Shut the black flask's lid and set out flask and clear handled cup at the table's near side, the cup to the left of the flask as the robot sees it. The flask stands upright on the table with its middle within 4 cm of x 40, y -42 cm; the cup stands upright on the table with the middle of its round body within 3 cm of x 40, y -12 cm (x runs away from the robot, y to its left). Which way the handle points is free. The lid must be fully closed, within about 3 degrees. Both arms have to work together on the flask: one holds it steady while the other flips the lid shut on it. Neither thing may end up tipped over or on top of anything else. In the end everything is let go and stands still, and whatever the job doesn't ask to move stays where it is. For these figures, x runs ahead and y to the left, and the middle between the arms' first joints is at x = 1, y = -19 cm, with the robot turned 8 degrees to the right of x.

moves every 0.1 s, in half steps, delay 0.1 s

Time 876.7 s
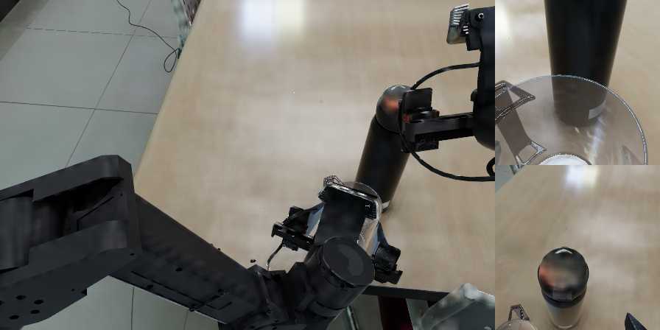C548 R554584349485549586599499517088 L537635346544527586589501454076

L498504500
L498504500
L500504498
L500504500
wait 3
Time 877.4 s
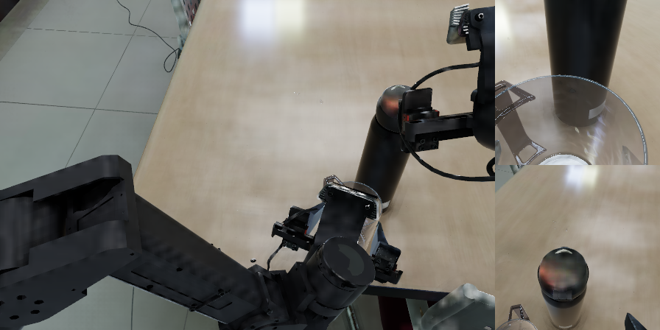C548 R554584349485549586599499517088 L537635346544527586589501455076

L500482498
L500462500
L486448504
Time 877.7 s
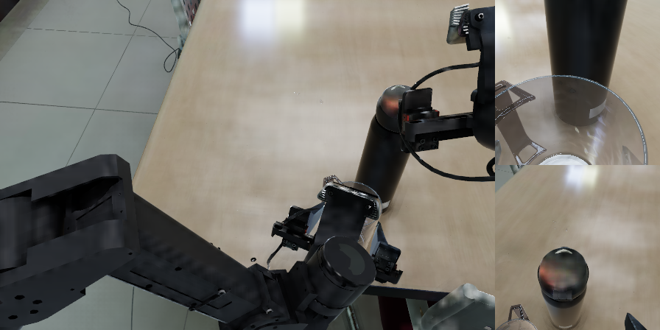C548 R554584349485549586599499517088 L536635346543530585589503455076

L477432509501502496490
L441438527504506489490
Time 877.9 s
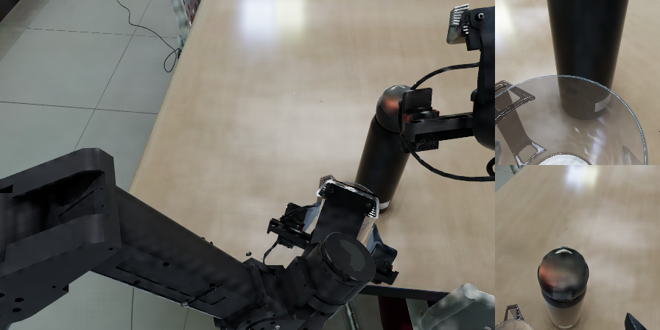C548 R554584349485549586599499517088 L534634345542532585588506454076

L409450542506508485490
L392458550506508485490
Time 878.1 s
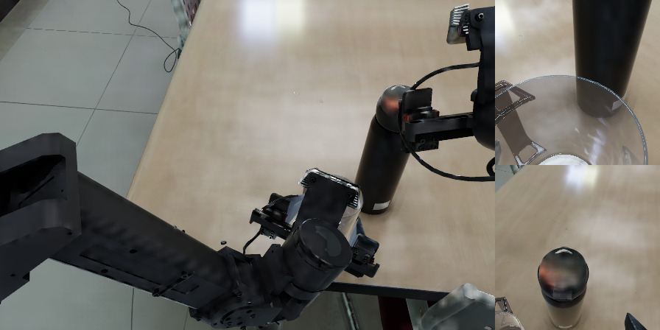C548 R554584349485549586599499517088 L526633348543534583587507452076

L396452548508510483490
L402450547509512480490
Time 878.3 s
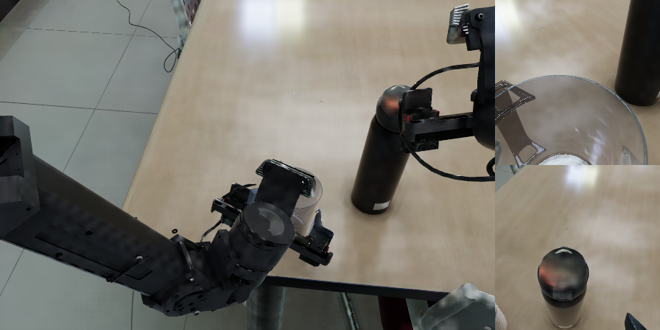C548 R554584349485549586599499517088 L510634353545536582586506449076

L400452547509514480490
L400452547511514482490
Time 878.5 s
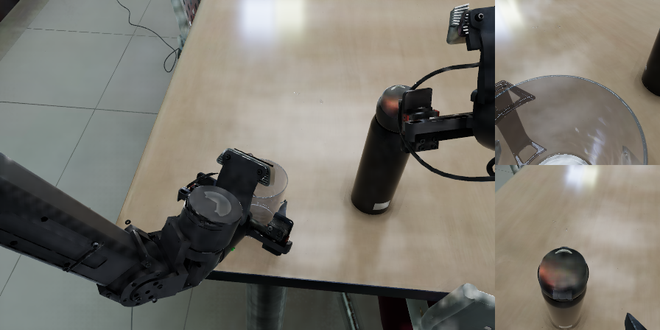C548 R554584349485549586599499517088 L498634357548536580585504447076

L400452547512514484490
L413462543514514484490
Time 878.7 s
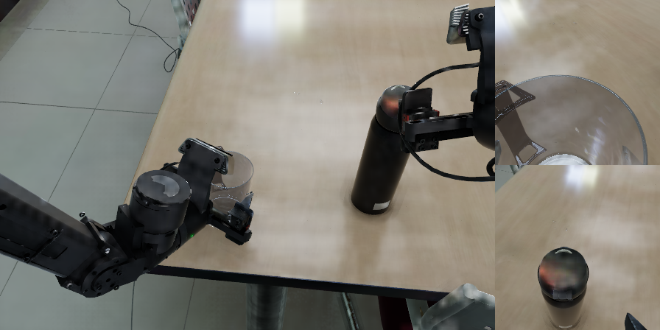C548 R554584349485549586599499517088 L490634360551536578583503445076

L427472537514514486490
L467484523514510488490
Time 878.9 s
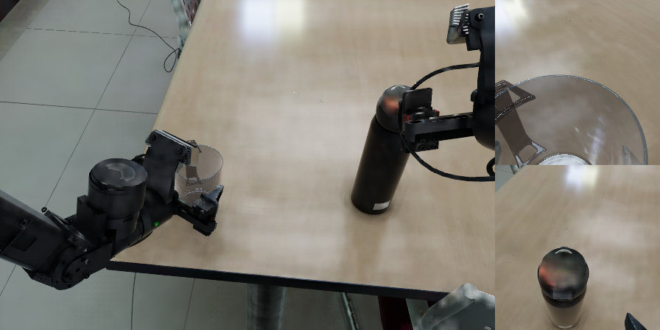C548 R554584349485549586599499517088 L478635364555535576581500441076

L498498512515506490490
L507504505511502492490
